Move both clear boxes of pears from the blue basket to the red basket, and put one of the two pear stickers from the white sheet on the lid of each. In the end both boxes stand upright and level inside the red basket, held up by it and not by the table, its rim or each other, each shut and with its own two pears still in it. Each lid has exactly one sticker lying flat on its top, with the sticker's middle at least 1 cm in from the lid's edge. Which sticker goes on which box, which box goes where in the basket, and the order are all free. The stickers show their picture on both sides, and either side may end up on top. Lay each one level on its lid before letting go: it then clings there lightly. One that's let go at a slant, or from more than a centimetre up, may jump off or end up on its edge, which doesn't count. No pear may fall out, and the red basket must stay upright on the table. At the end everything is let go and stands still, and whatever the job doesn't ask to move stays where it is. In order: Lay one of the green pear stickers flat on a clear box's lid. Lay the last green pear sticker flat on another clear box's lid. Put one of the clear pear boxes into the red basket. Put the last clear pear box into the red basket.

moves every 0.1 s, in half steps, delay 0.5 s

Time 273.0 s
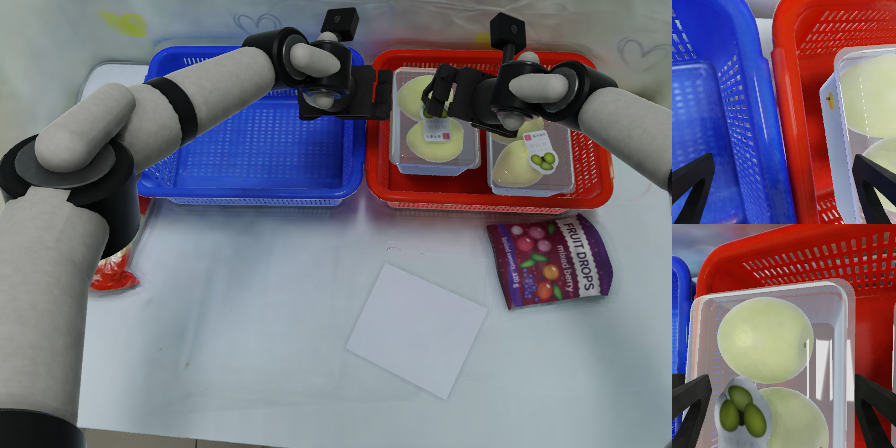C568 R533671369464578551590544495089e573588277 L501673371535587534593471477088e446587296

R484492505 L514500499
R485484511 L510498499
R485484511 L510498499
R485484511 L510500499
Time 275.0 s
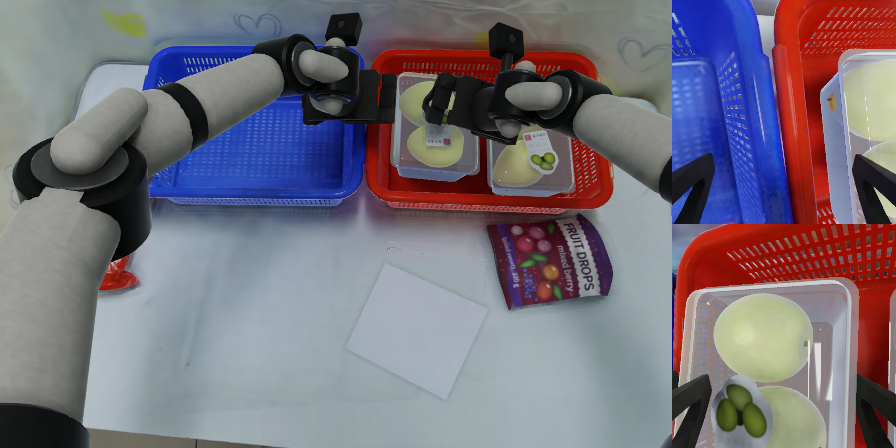C568 R533675368466579550590543494090e571589278 L502675371532588535594473480088e448589296

R486540495 L514526501
R484532497e481512509 L512530497
R486522501e483506509 L514522499
R486514501 L514518499
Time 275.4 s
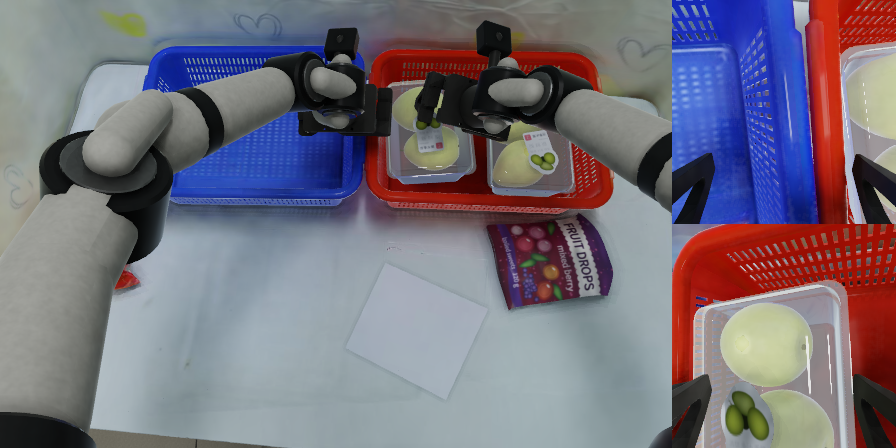C568 R531677370469581550592538494090e568590281 L498681370522590537597482484088e452589296

R484504505 L510512499
R486504503 L512508499
R492504500 L508502500
R496502500 L502502498e488508501
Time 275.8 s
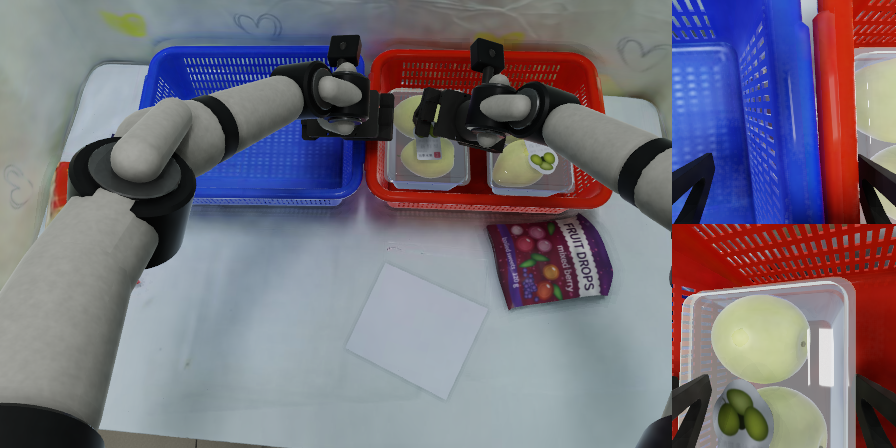C568 R531685369470582548593537494090e566593282 L499685370521590537597483484088e455591296

R500502500 L500502498e484508501
R504502498 L494504498
R510502497 L492502498
R512504497 L488502499
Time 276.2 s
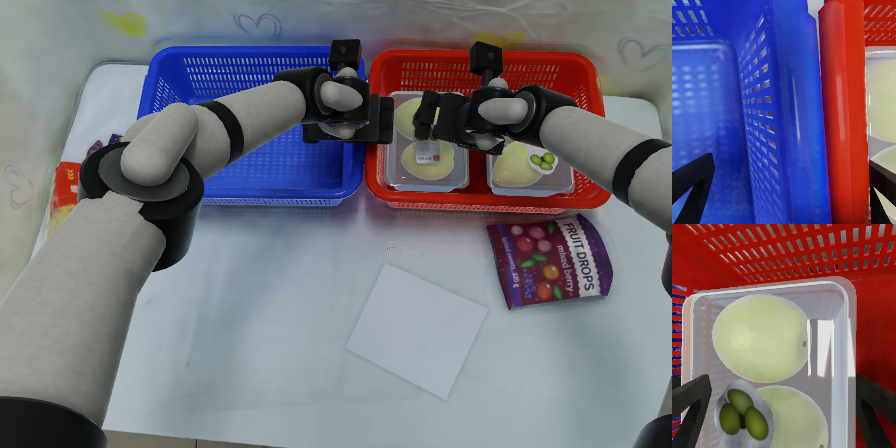C568 R531686369470582549593537494090e565594283 L499687371521590538597484485088e456593296

R514504497 L486502501
R512504497 L488502503
R512504497 L488500505
R512504497 L488500505
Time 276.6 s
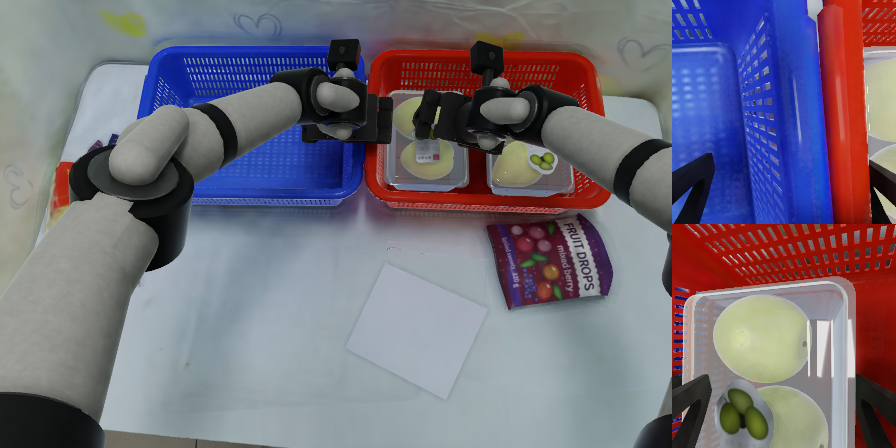C568 R531686370469581549592538495090e565594283 L499687371523590538597482483088e454594296

R512504497 L488500503
R512504497 L488502503
R508504498 L488502505
R508504498 L488500505
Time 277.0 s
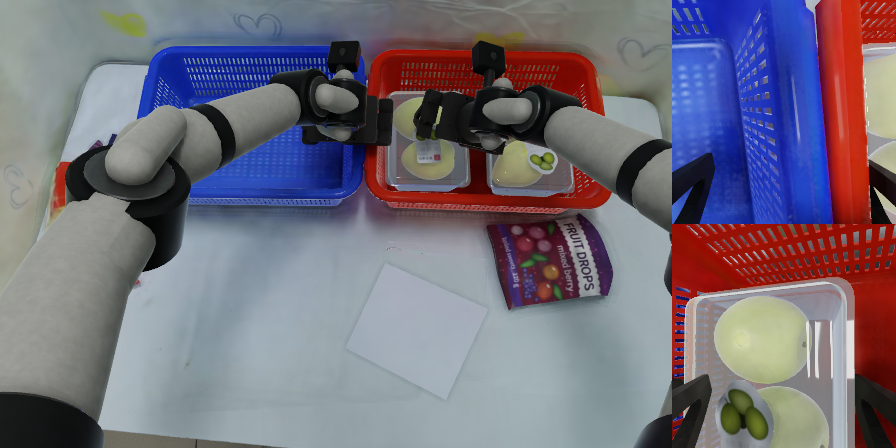C568 R531686369468581549592539495090e565594282 L499688370524590537597482483088e453594296

R508504498 L488500505
R508504498 L488500505
R508504498 L488502505
R506502500 L486502505
R504502500 L486500505
L486500505
L488500505
L488502505
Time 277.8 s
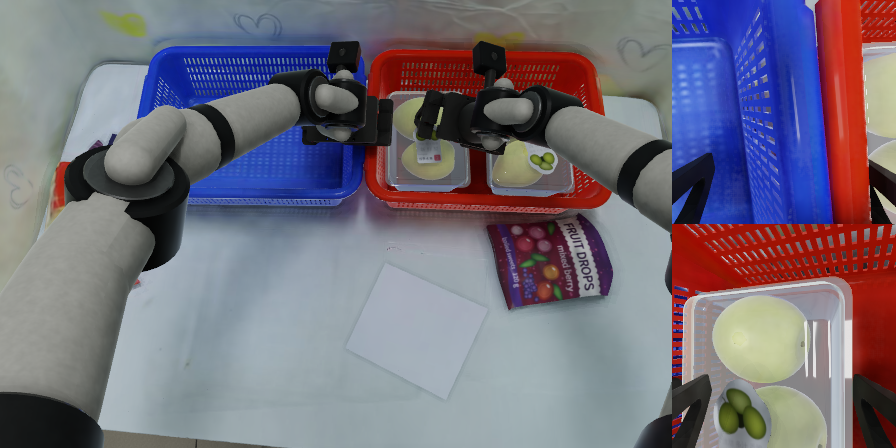C568 R532686369468581549592539495090e566594282 L499688370524590537597481483088e453594296

L488502505
L490500503
L490500503
L488500505
L488502505
L488502503
L490502503
L488500505
L490500505
L490500505
R502498500 L488500503
R506496500 L486496503
R508490500 L484488505
R512482499 L484480507
R516468501 L486470507500502498500
R516456505 L487464509500504496500
R514438507 L487454511499506488500
R514428507 L489448511497508484500
R516422507 L487442513497510484500
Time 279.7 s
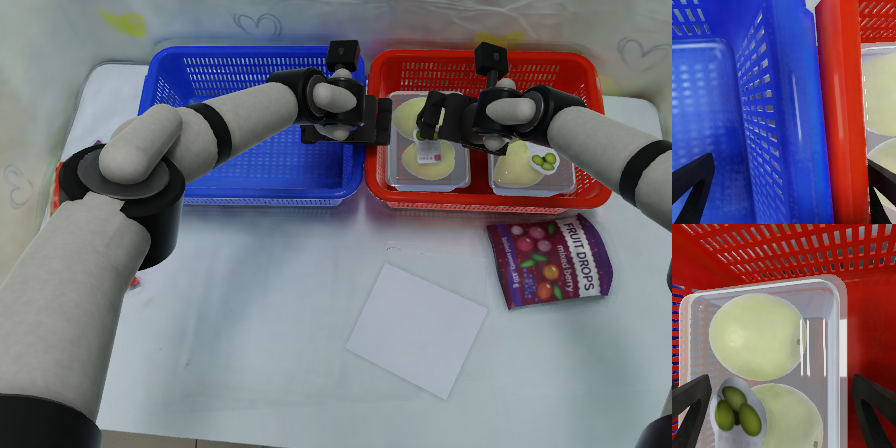C568 R533686369468582548592539495089e566593282 L499686370524590537597481482088e452593296

R518422507 L485440515499510486500
R519430491 L480444495500506494500
R521436477 L473448480
R531440452 L463448454e424456475
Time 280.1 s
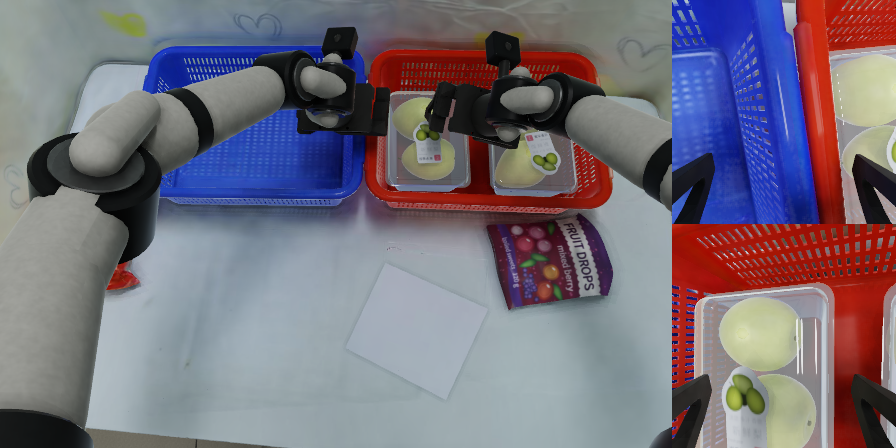C568 R535678368468582548592539496089e569589280 L499679370531589534594475478088e449588296

R542436435 L452446439e412450463
R542450437 L448460441502494502500
R535466454504504498500 L453478457504494502500
R522480461 L466490466
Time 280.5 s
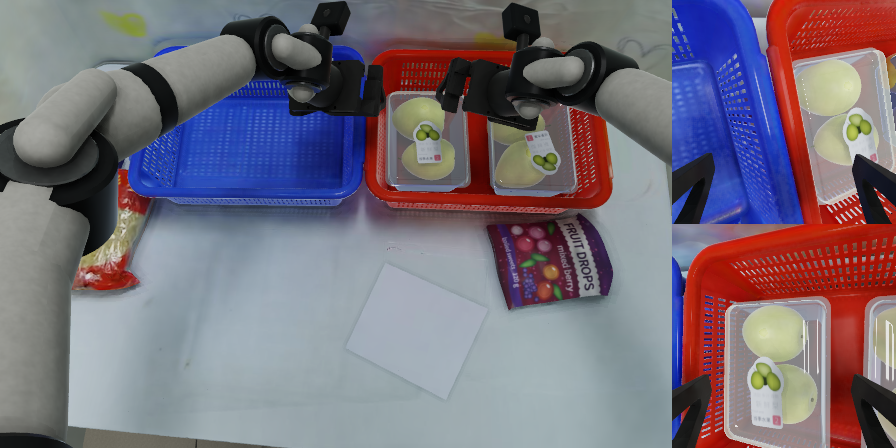C568 R538666367468582548592539496089e573580276 L499668369542586530590466472088e443581294

R514484469 L472496470
R513482485 L477494483
R511484489 L479494489
R507486488 L481496489
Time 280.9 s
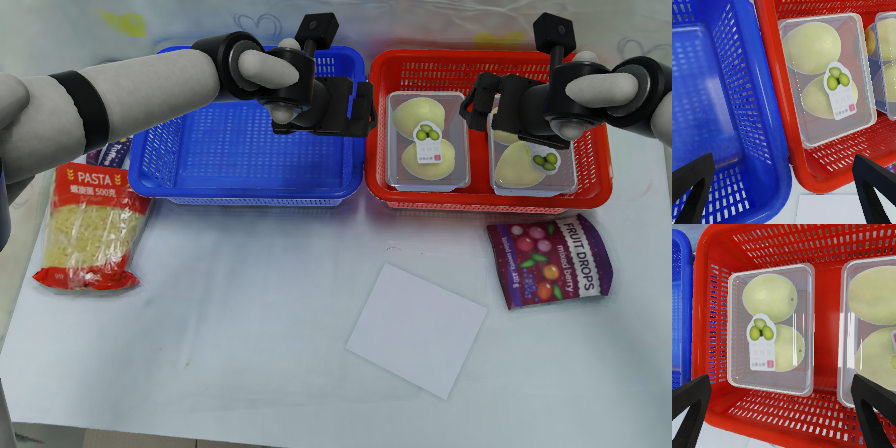C568 R544658353468582547592538496089e580571265 L494659355542586529590466471088e430572289

R507488488 L481498487
R508488494 L482498493
R506486496 L482498497
R504486496 L484498497
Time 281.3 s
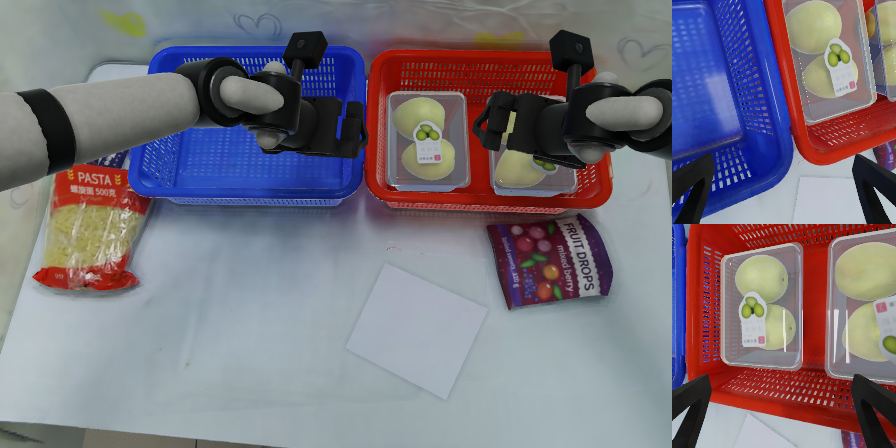C568 R546657347468583547592538495089e583568259 L491659349542586530590466471088e425569285

R504488496 L484498495
R504488496 L484498495
R504488498 L484500497
R502488502 L486500503
